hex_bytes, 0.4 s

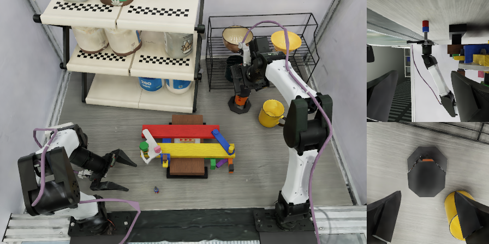R 236 829 669, -12 88 47, 97 0 24, 80. L -197 854 321, 68 71 -16, 24 -1 97, 80. Camera 953, -1 85 53, 100 1 0

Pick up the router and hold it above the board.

80F7FC8C47FC8147FD3A180080080080080080039C
